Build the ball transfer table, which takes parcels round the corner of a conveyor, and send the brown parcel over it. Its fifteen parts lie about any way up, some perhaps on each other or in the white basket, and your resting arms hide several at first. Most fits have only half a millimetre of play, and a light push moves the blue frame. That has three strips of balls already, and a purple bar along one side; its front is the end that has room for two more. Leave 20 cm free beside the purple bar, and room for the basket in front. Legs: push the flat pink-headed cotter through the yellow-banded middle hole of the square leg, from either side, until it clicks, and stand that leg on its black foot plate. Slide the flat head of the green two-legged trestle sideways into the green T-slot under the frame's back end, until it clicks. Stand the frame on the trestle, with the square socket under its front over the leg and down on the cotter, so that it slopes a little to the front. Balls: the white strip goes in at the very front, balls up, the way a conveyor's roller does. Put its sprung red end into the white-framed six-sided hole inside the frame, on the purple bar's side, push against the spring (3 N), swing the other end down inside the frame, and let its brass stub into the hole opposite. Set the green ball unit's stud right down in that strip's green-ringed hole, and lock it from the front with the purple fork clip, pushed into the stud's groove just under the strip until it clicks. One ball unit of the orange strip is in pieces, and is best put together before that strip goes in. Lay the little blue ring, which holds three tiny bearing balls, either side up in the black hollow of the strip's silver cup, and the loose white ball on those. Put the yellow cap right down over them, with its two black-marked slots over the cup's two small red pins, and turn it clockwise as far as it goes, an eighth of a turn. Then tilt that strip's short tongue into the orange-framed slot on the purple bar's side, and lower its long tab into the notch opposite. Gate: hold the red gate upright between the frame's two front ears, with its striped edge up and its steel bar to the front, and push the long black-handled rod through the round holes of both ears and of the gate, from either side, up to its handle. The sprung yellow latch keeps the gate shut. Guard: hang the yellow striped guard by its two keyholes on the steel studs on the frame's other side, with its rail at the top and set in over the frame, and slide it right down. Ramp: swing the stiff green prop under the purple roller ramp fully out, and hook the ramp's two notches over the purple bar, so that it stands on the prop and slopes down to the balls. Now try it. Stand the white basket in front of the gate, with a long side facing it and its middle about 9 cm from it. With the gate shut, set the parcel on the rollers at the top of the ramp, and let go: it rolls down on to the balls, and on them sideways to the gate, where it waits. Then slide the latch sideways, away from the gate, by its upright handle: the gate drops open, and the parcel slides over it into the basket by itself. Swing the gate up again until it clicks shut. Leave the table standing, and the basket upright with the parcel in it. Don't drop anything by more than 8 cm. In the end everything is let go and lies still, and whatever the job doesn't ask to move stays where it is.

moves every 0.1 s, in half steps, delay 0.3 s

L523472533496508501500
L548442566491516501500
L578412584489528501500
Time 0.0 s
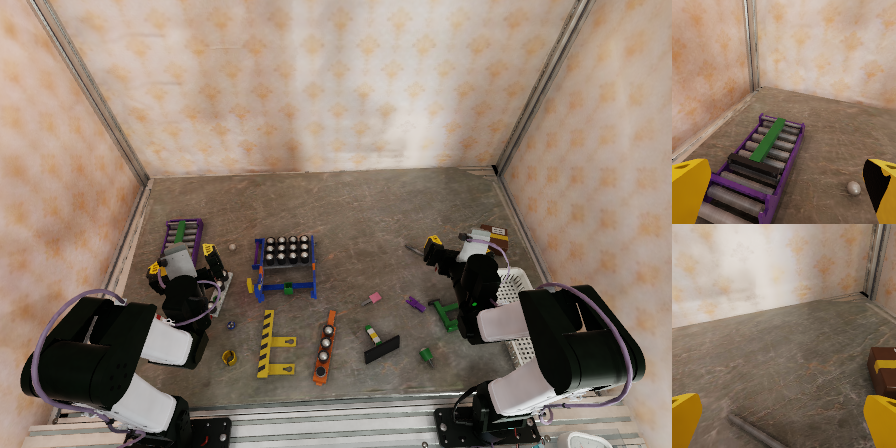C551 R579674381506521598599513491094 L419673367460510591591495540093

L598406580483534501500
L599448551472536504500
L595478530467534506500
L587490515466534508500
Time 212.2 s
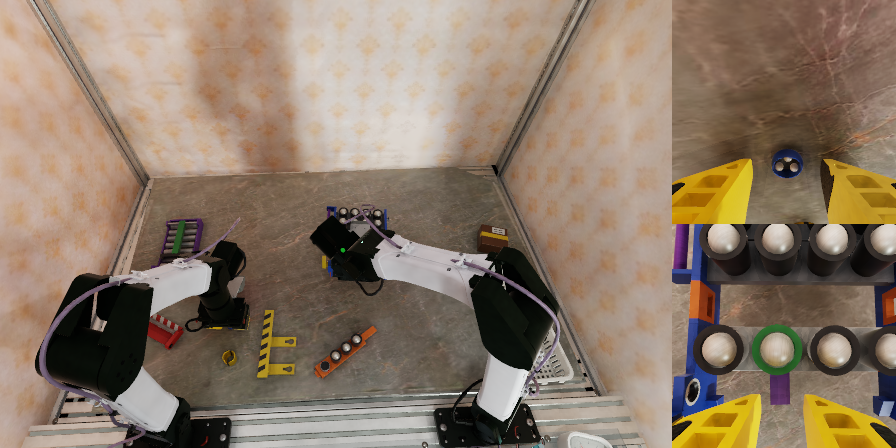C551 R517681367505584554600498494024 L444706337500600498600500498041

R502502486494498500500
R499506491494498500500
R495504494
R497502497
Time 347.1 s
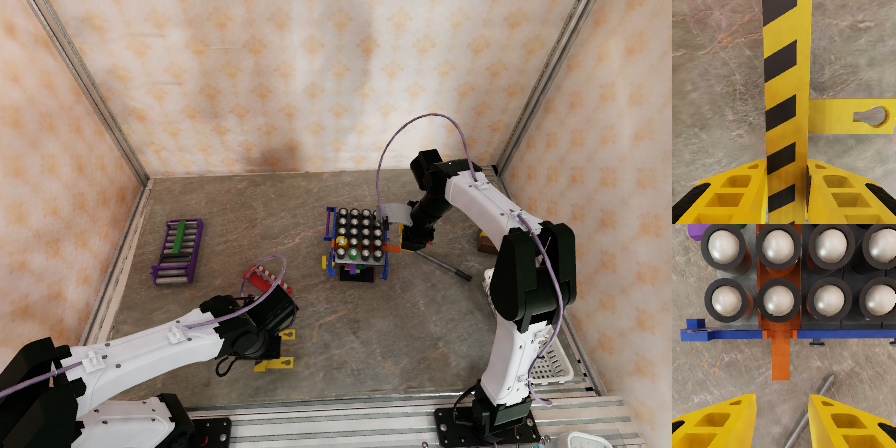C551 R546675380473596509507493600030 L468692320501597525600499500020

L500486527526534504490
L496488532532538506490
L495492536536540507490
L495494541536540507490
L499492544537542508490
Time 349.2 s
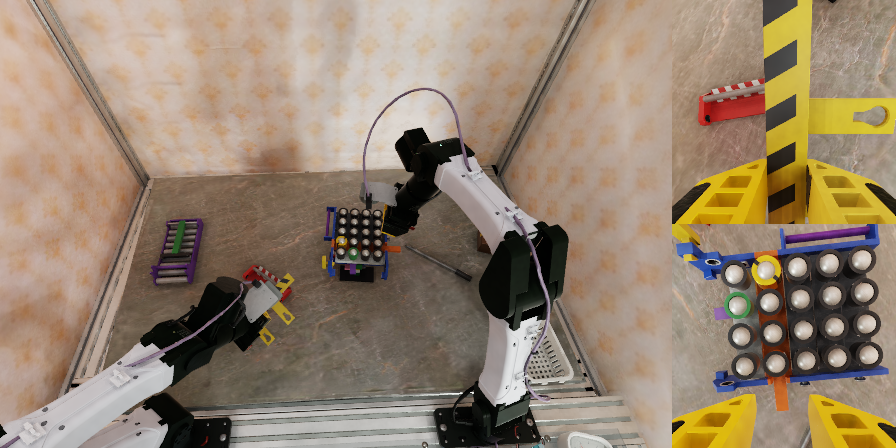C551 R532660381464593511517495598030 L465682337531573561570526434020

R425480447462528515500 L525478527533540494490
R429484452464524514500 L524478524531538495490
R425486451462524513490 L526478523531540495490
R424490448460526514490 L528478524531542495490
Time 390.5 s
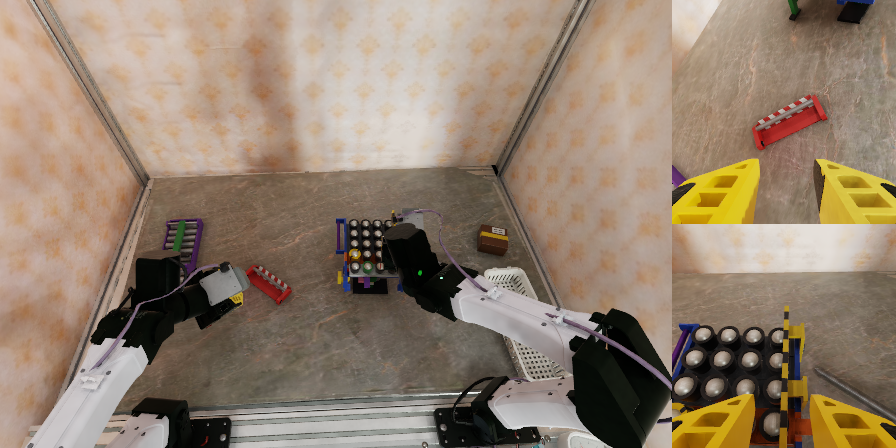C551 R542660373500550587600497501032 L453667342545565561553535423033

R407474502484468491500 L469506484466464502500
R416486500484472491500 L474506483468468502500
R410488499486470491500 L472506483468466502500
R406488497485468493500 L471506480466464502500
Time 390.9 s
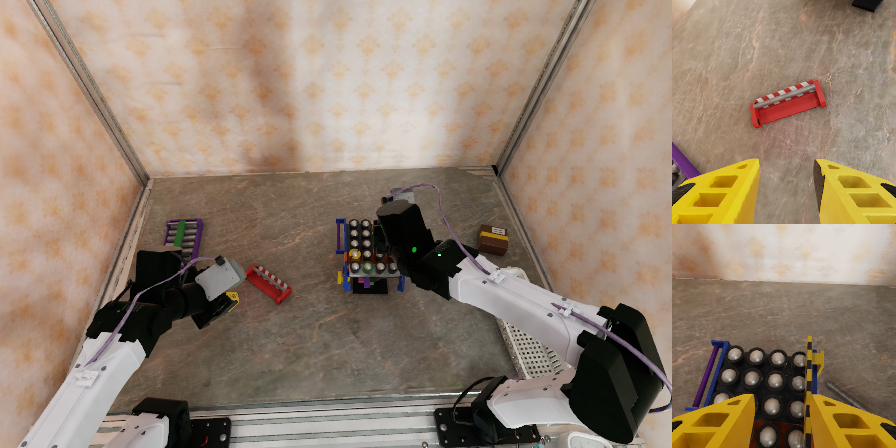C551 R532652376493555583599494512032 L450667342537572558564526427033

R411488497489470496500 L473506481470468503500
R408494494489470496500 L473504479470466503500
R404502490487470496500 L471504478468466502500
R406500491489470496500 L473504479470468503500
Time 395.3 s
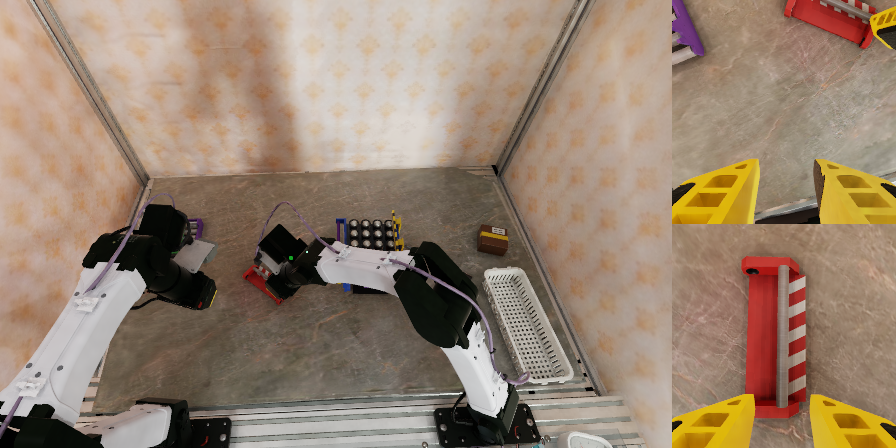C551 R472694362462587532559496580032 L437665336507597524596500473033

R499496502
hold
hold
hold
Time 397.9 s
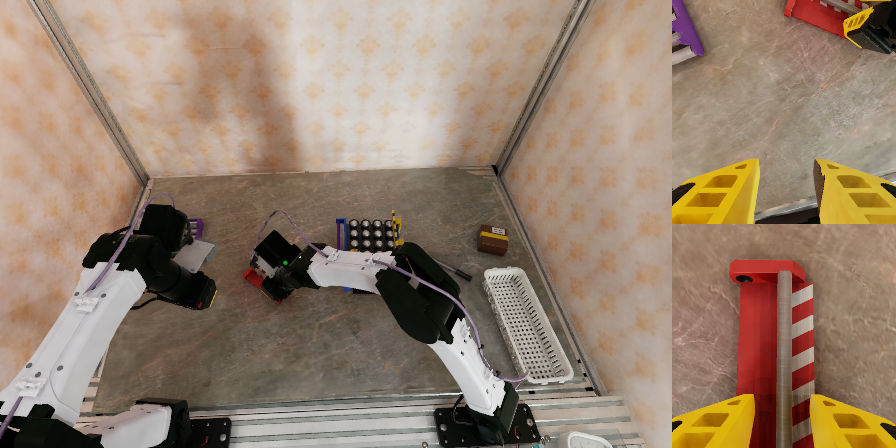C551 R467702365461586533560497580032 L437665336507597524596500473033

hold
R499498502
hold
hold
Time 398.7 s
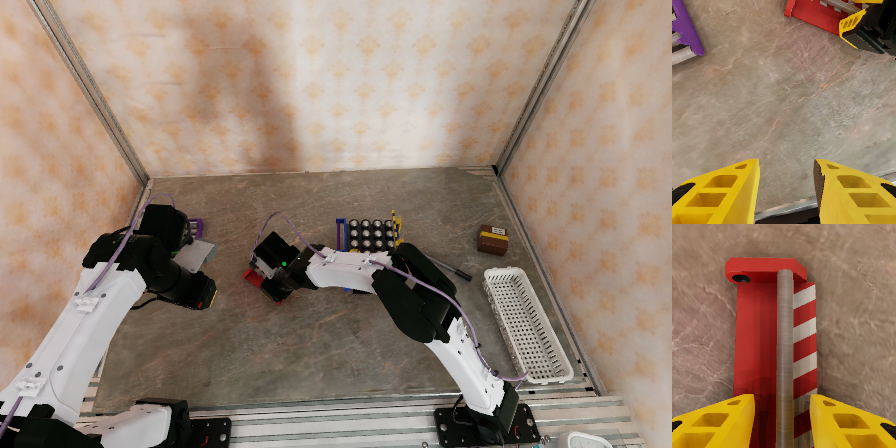C551 R467704365461586532560497580022 L437665336507597524596500473033

R503440499500500500492
R503410499500500500492
R503414499
R505428497
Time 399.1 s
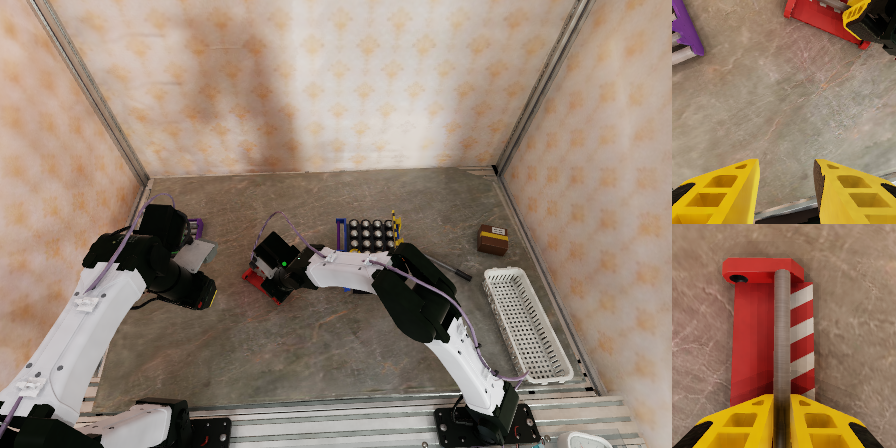C551 R467704365462587532560497580009 L437665336507597524596500473033

R508444494
R508444496
R503442499
R499442502505500506492
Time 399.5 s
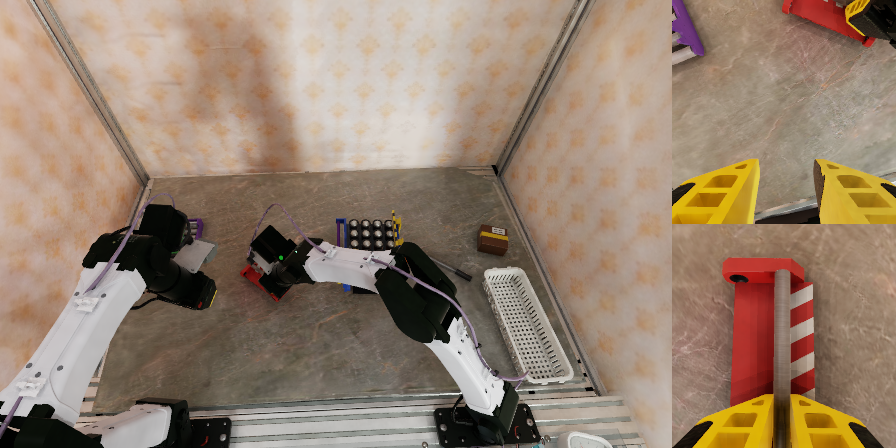C551 R467700365463588531560497580009 L437665336507597524596500473033

R497454503505500506492
R497472503
R499494502
R502508501
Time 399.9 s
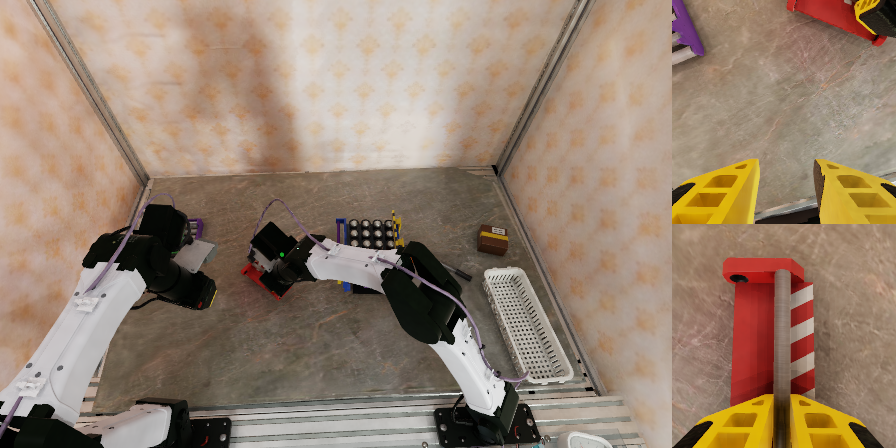C551 R467694365462587532560497580009 L437665336507597524596500473033

R502510501
R499508502
R499508502
R499508502
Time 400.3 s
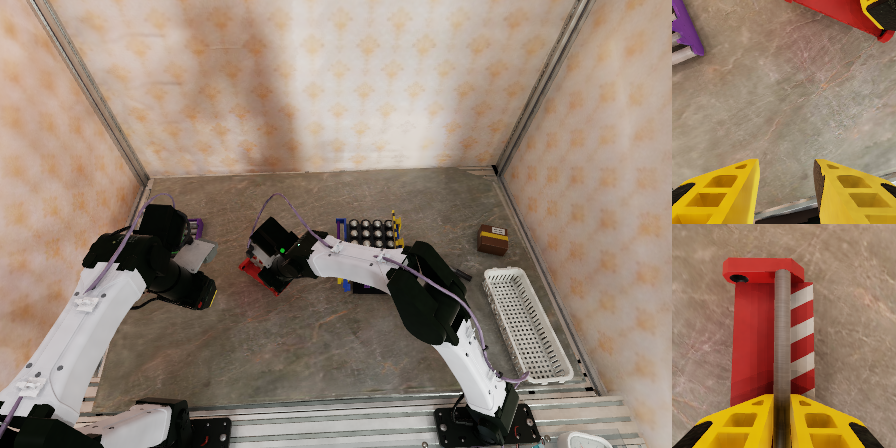C551 R467692365461586532560497580009 L437665336507597524596500473033

R499508502
R499506502
R499506502
R500508500
R500508500
R500508500
R504496482512490495492
R507484464525480493492
R516474450537472491492
R518452443545468491492
R509428444552466496492 L524502497497514495500
R509422451555466499492 L545506496495528488500
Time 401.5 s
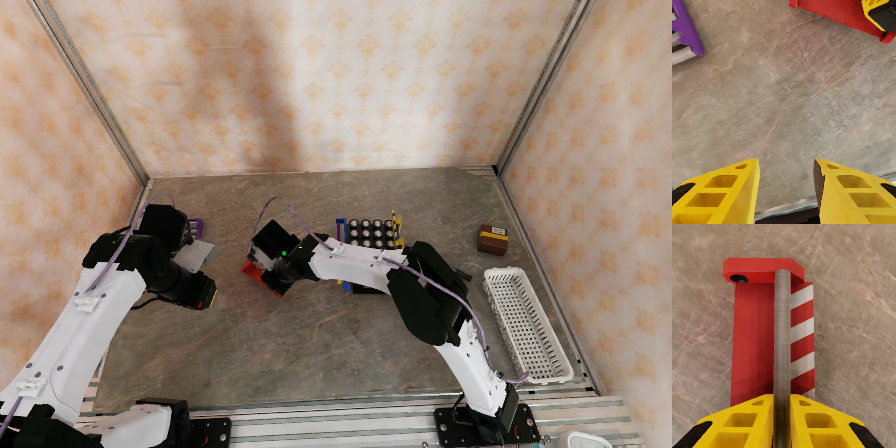C551 R469694364463587533556492582009 L437665336507597524596500473033

R520430456556470497492 L565508493493540481500
R530442457556472495492 L578510493493548477500
R537448455554472494492 L584510493491550474500
R540448454556474495492 L586508494494550473500
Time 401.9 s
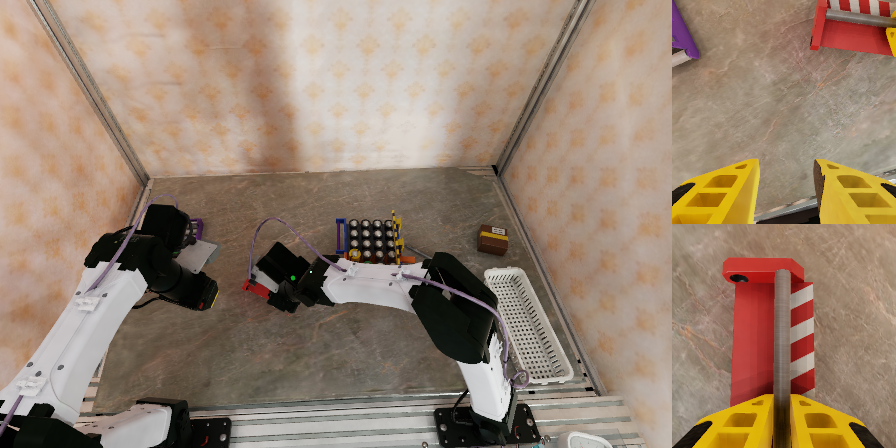C551 R474687352460581544537470588009 L440665335511597523594497465033

R546448454556474495492 L586506494494550473500
R550448455558476495492 L586502494495550471500
R558452458559478494492 L586500494495550471500
R561454459559480494492 L587498496495550469500
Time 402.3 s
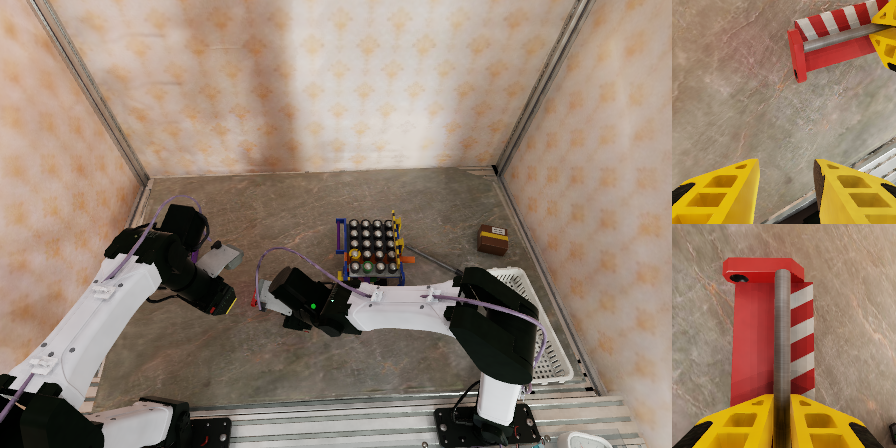C551 R481685344458574553522452585009 L449668334523596514584487448033

R541460475544488499492 L567492500500538475500
R545464477542490499492 L565492500500536475500
R553468477544490499492 L568492498500538473500
R554476475539492498492 L563492501499532477500
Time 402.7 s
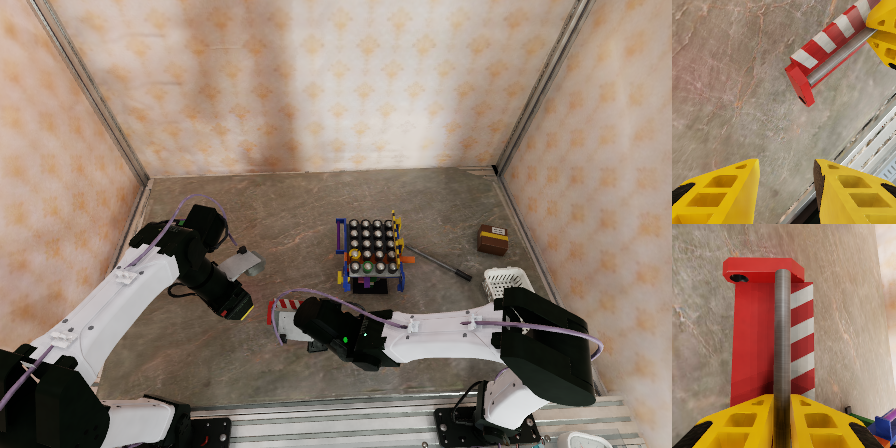C551 R492681335454563563504430572009 L460670332536593500567475430033

R560478475540492498492 L565494500500534475500
R564476476542494499492 L567494500500536475500
R564482476538494500492 L565494500500534475500
R542480488528498503492 L570494499498536474500
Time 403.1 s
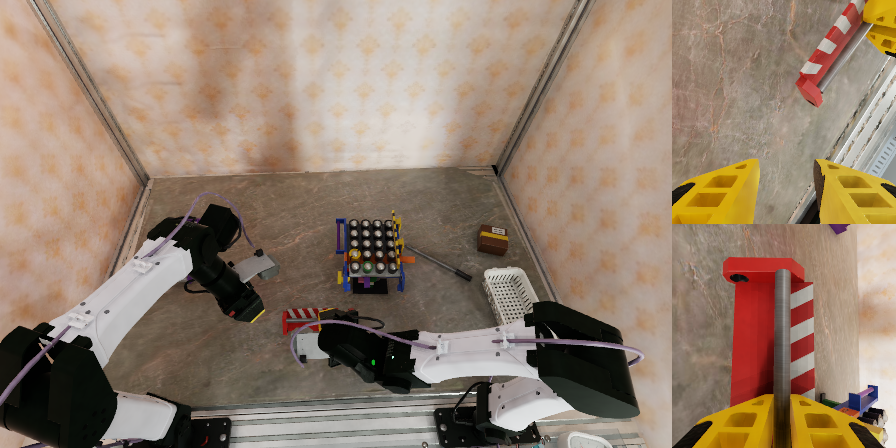C551 R499680331452554569495420559009 L467671331542591493554469422033

R516476501518502508492 L576494497497540470500
R506480502512504508492 L579494496495544469500
R506486500510504507492 L574494492495540471500
R507490498508504507492 L564492491496536473500
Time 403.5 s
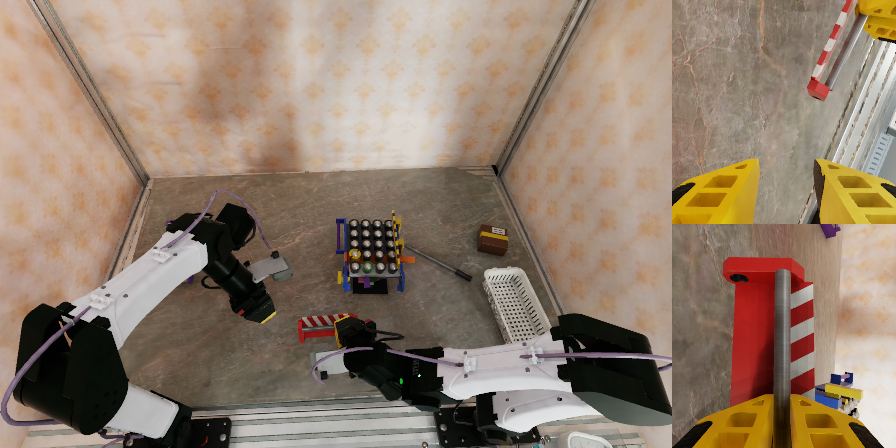C551 R506679328450546573490413548009 L474672331547587484538464415033

R507490498506504508492 L548490488497524478500
R507494498504502508492 L542490488493522481500
R506494500503502505492 L538492487493518483500
R503494499 L538492487492518485500
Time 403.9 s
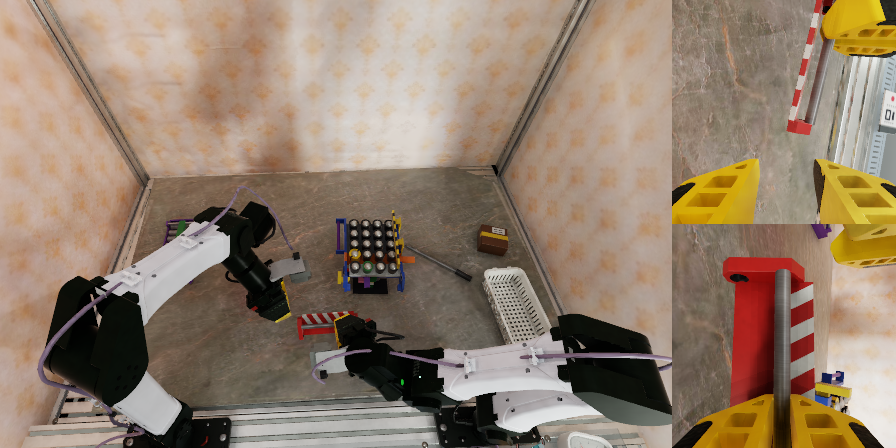C551 R506678328450544575491412546009 L482673332550583475521461411033

L535494484490518484500
L535492484490518484500
L533492483490518486500
L529492480489516488500
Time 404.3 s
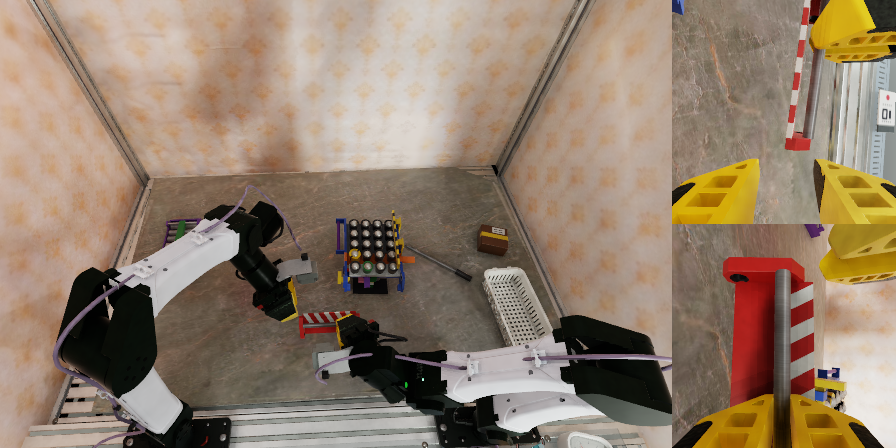C551 R507677328450541576493411544009 L486673332552580471511460409033

L523492480489512488500
L518492483488508490500
L514492483490504493500
L514492483490504493500
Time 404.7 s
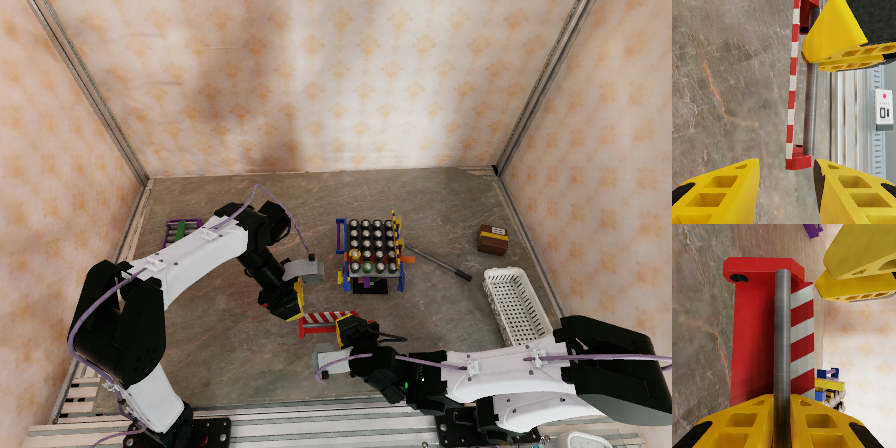C551 R507677328450541576493411544009 L489673332552579468505460409033

L514492483489504494500
L514492483489504494500
L511492487491502495500
L507494490493500496500
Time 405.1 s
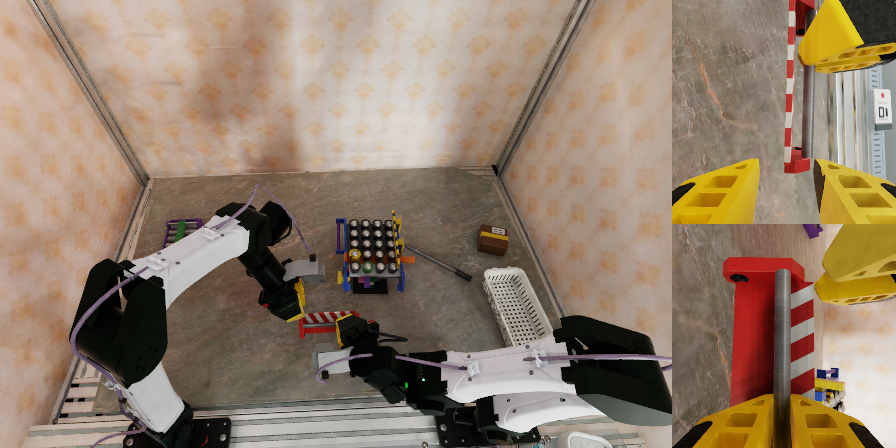C551 R507677328450541576493411544009 L489673331553578467503459409033

L504496495
hold
hold
hold
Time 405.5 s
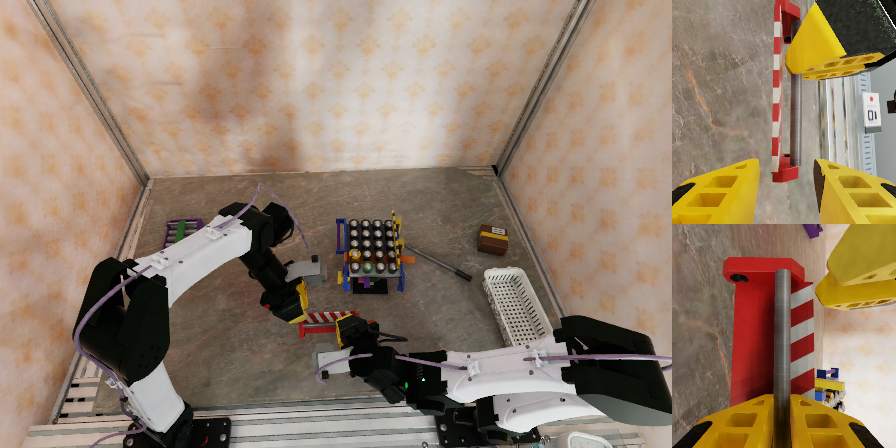C551 R507677328450541576493411544009 L491672330555575463501455410033

hold
L504506499
L509510499498502499500
L511512497
L513516500
L512512502499500497500
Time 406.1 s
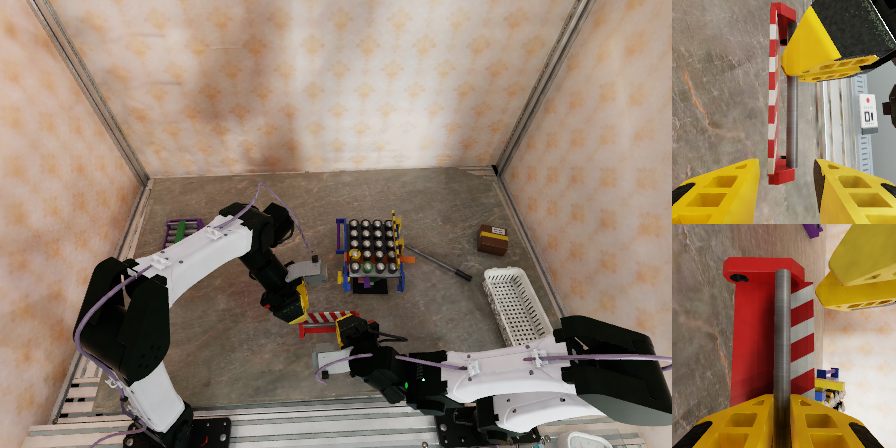C551 R507677328450541576493411544009 L491672329555575462500455411033

L510510503
L506508506
L504506508
L504506508
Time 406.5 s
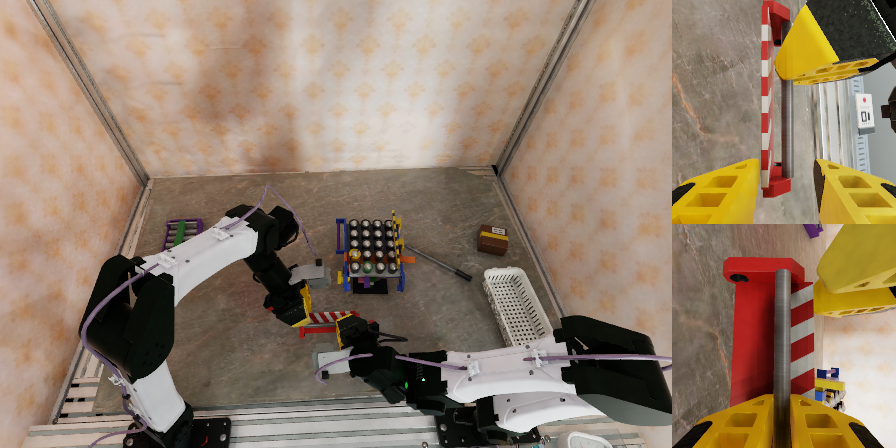C551 R507677328450541576493411544009 L492673328554574459499452412033

L504506508
L504506508
L501506504
L500506500
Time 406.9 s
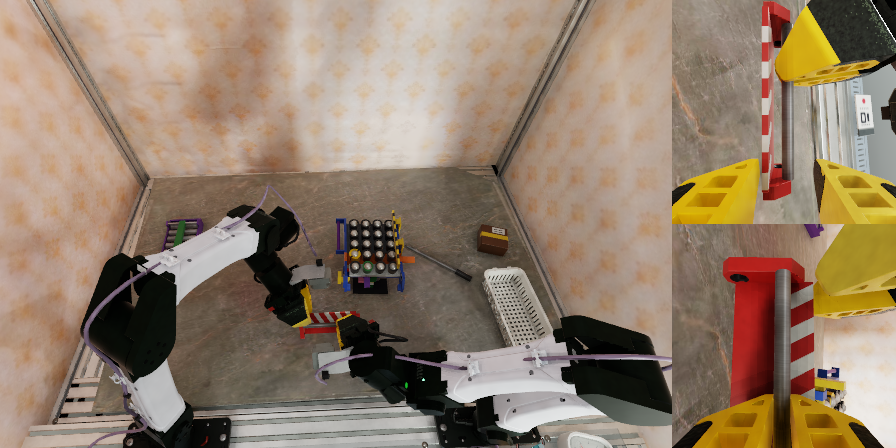C551 R507677328450542576493411544009 L493673328554574460499453412033

L499504497
L497504497
L497504497
L499502497
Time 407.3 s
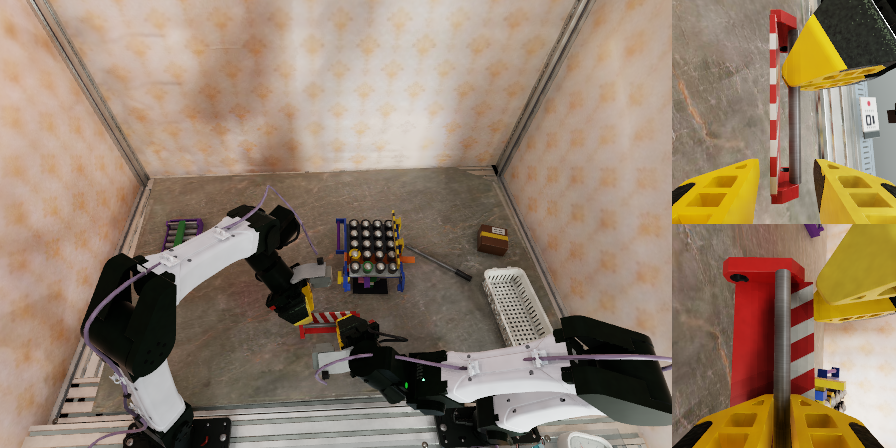C551 R507677328450542576493411544009 L493674329555574461499454411033

hold
hold
L503504497
L506510494
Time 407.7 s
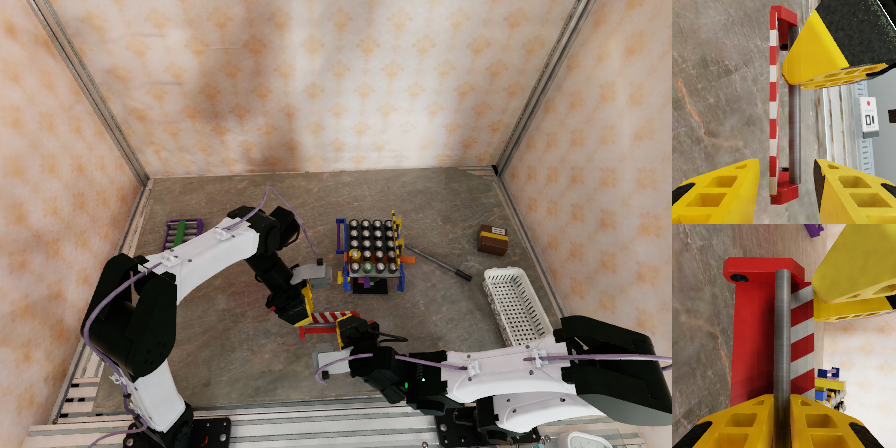C551 R507677328450542576493411544009 L493674329555574461499453412033

L506510494
L510510495
L512508495
L512508495
L509506499
L506500502
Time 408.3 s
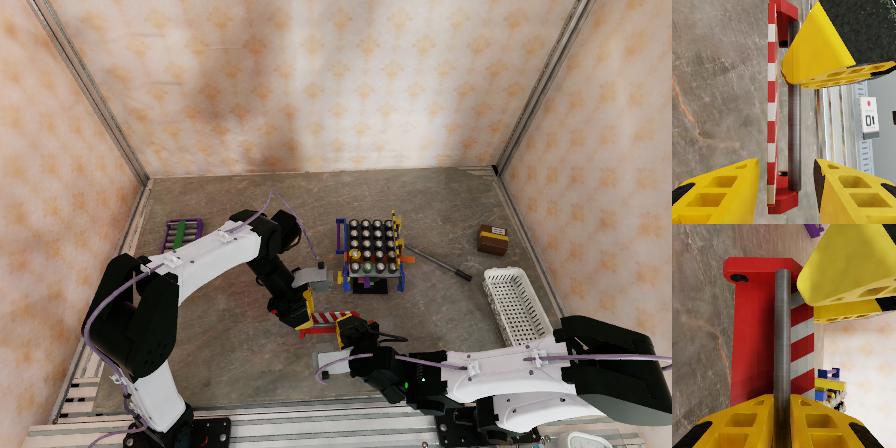C551 R507677328450542576493411544009 L494676328555574460500453412033

L505498504
L504498501
hold
hold
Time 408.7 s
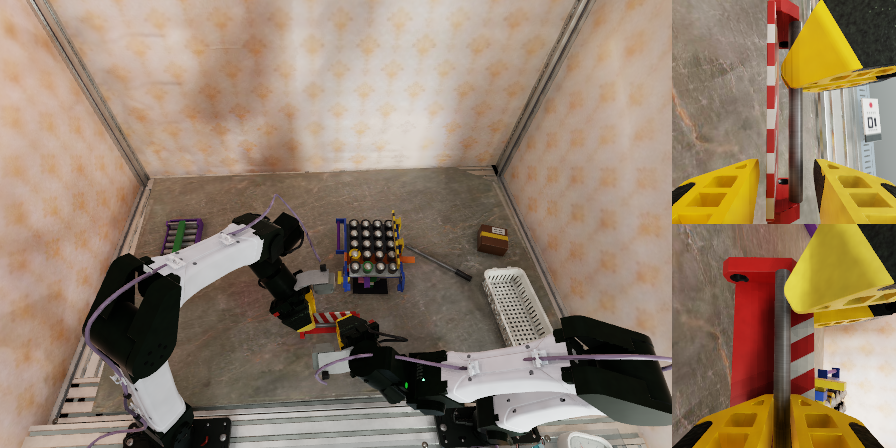C551 R507677328450542576493411544009 L495677327555574460500453412033

L505502497
L508508496
L508512494
L508510494
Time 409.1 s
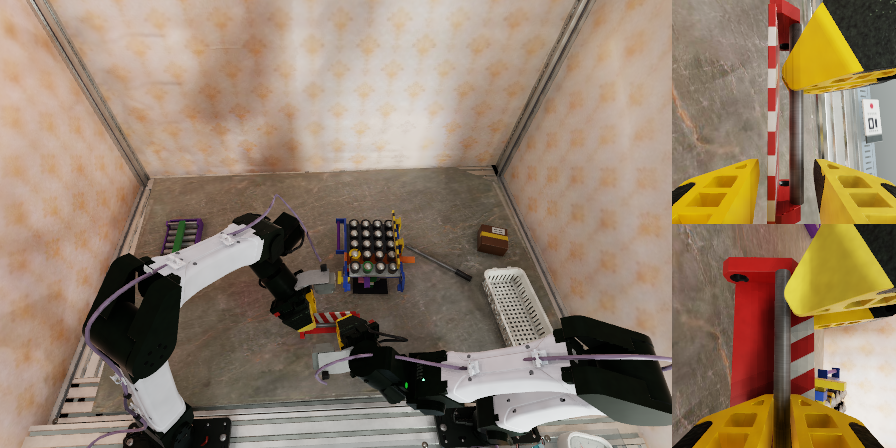C551 R507677328450542576493411544009 L495677328555574460499453412033

L505506497
L504502501
hold
hold
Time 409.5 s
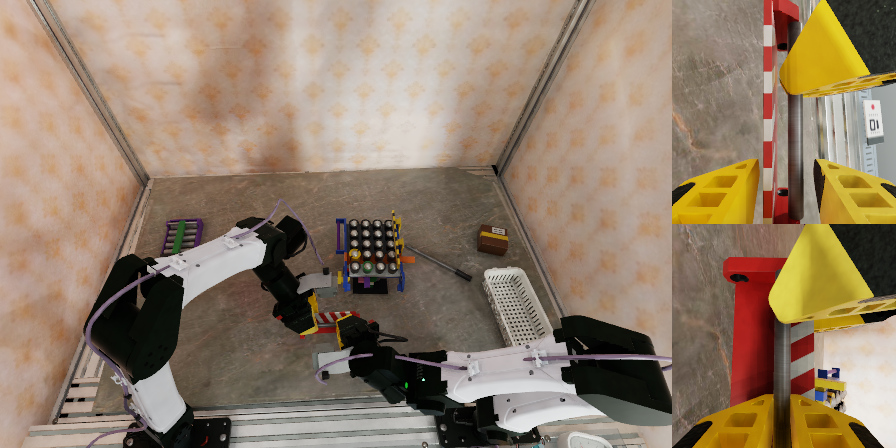C551 R507677328450542576493411544009 L496679326555574460499453412033

L500500500501500498467
L500500500501500498467
L500500500502500501481
L498500499502500501481
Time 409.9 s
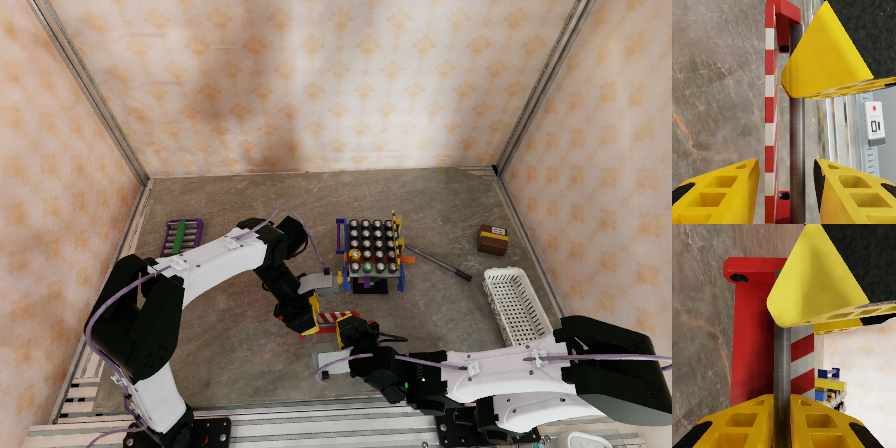C551 R507677328450542576493411544009 L497679327555574460499453412026

L498500499502500501481
L497500501
L497498501
hold
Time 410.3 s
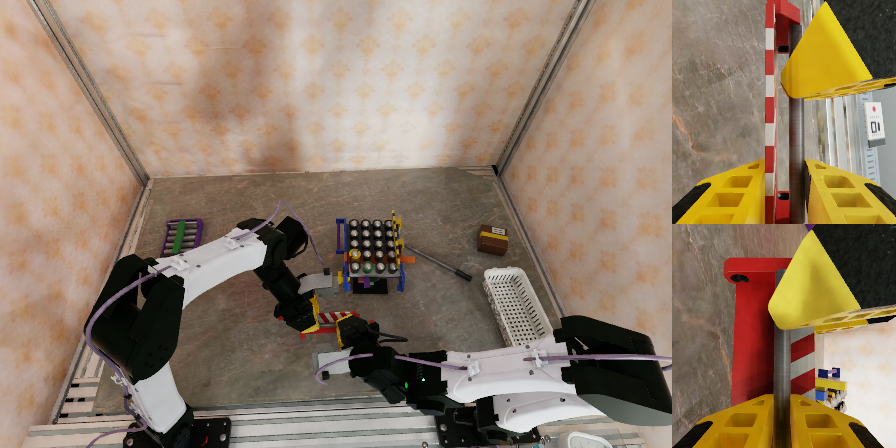C551 R507677328450542576493411545009 L497679326555573460499453412020

hold
R500500500499500502514
R500502500499502502512
R504498493499502502510
R511496487
R517492478
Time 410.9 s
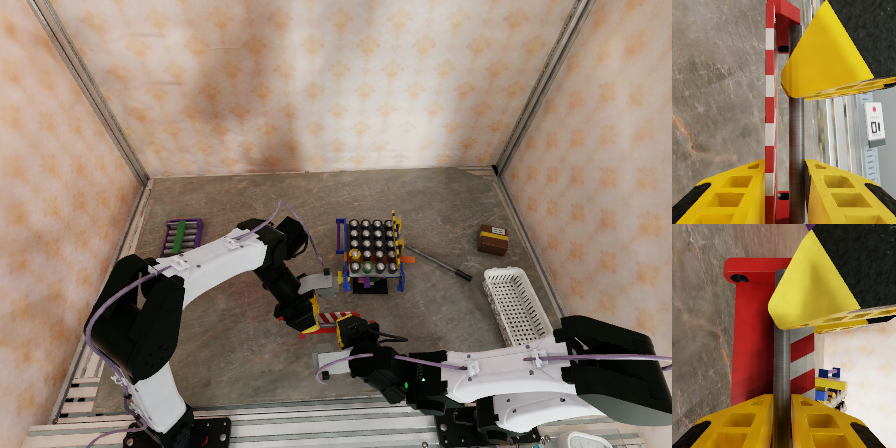C551 R507677328450542576493411545020 L497679326555573460499453412020

R526496477500502494500
R528506484501504490500
R531514489500506485500
R532520491501508484500
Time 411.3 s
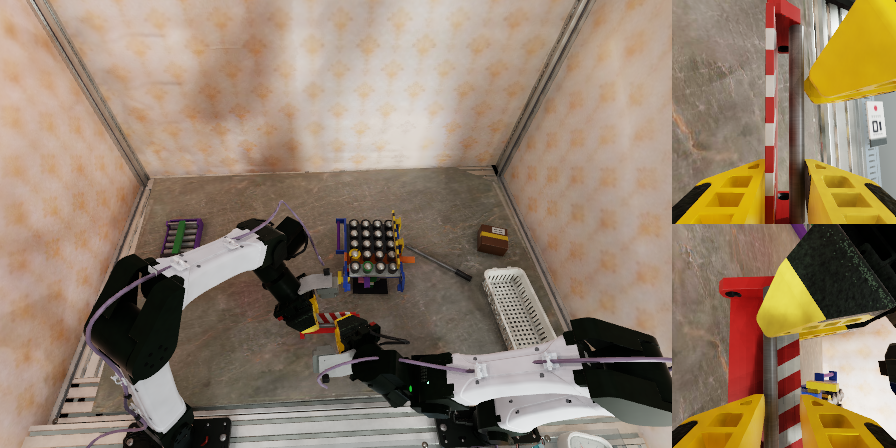C551 R507673324446539574498411545020 L496679327555574461499453412020

R533518489500506485500
R530512491502506486500
R530512493502506486500
R530514493502506486500
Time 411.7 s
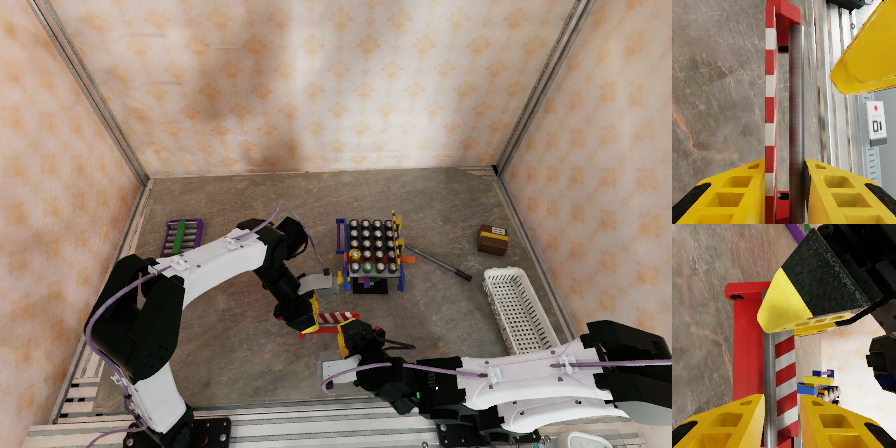C551 R508672322446539574498411546020 L496679327555574461499453412020

R527516494502506486500
R523516499502506486500
R522518503502506486500
R520516504504506487500
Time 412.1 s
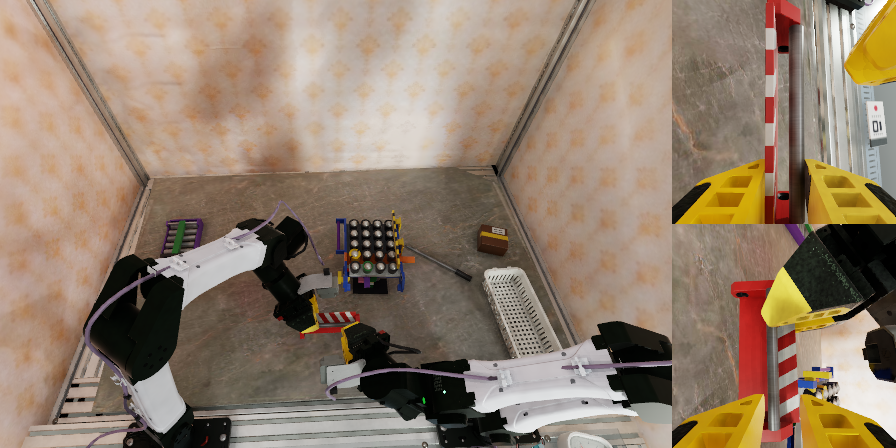C551 R510671320446540574498411546020 L496679327555574461499454411020

R517514505504506489500
R515514505504506489500
R515514505504504489500
R513512504503504490500
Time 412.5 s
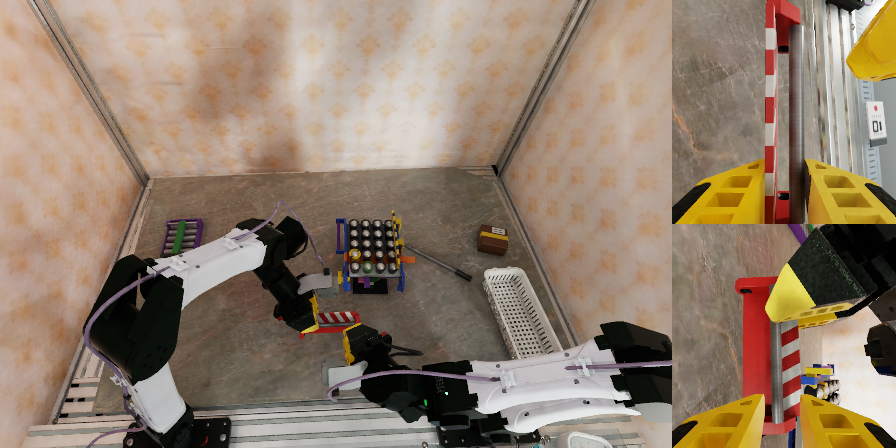C551 R511671319446540574497411546020 L496679327555574461499454411020

R510510501502502492500
R506508500502502494500
R504508501
R502506501
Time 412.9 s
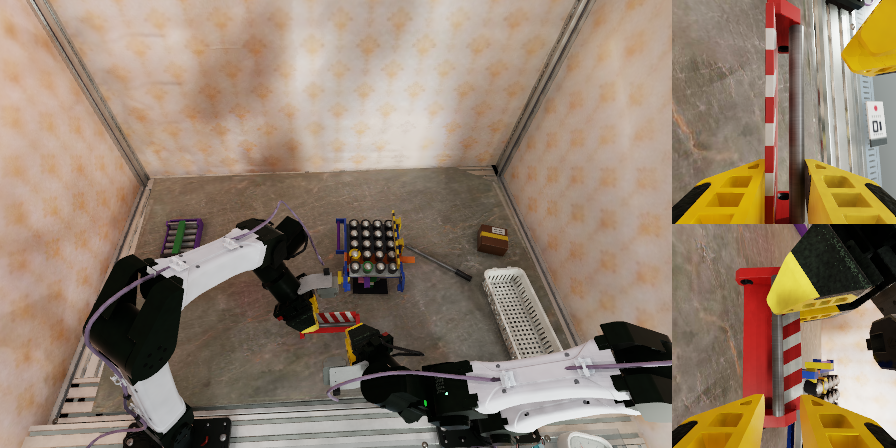C551 R512672320449541576495411545020 L496679327555574461499454411020

R500506500
R500506500
R500506500
R500504500
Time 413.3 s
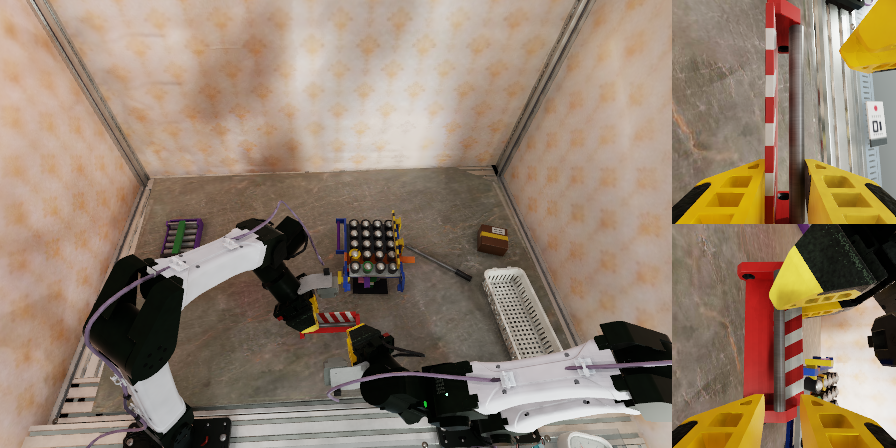C551 R513672320450541576495410544020 L496679327555574461499454411020

hold
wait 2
R488474505498500499519
R476446509499500497519
R465418512498502499510 L501498498
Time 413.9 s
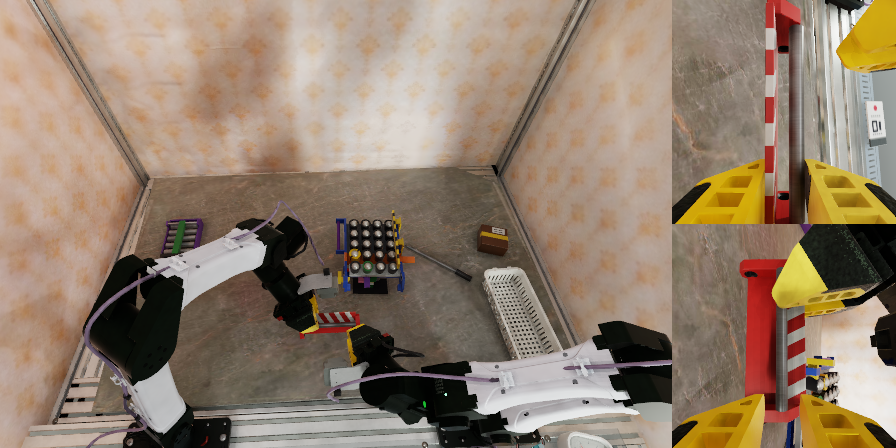C551 R513673320450541576494411544020 L496679326555574461499453412020

R466426508
R477430518497502497500
R488434525495504490500
R483414532494504492500
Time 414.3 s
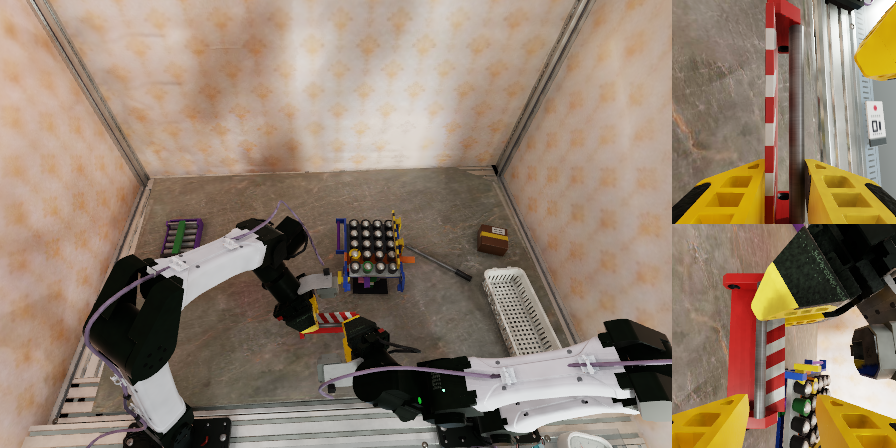C551 R508664320450540576495410544039 L496679326555574461499454411020

R485430520495502494500
R498442527492502491500
R507448536490504484500
R511430552490508486500
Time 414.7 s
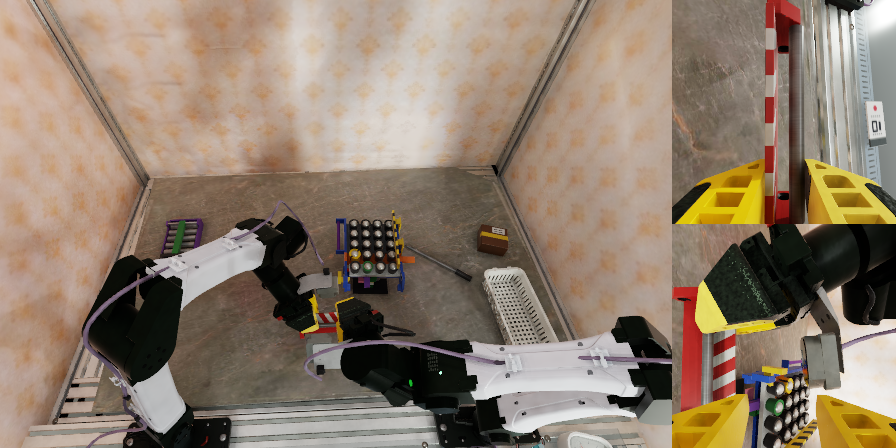C551 R506653325454542579497411545039 L496679326555574461499454411020

R506442535492504491500
R516454536489504488500
R526464544486506483500
R533452561485510482500
